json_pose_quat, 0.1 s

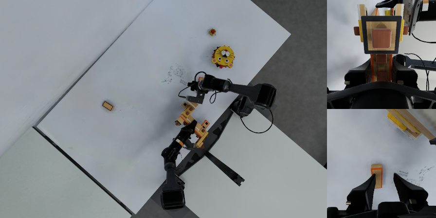R 257 -201 49, 11 3 -99, 86 50 11, 47. L 149 -32 102, 3 -94 -35, -11 -35 93, 31. Camera 284 52 1340, 3 -3 -100, -75 -66 0
{"right": {"position": [0.257, -0.201, 0.049], "rotation": [0.040, 0.496, 0.866, 0.041], "gripper": 0.047}, "left": {"position": [0.149, -0.032, 0.102], "rotation": [0.570, 0.820, -0.034, 0.045], "gripper": 0.031}}

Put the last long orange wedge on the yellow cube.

{"right": {"position": [0.246, -0.205, 0.032], "rotation": [0.024, 0.497, 0.867, 0.022], "gripper": 0.049}, "left": {"gripper": 0.000}}
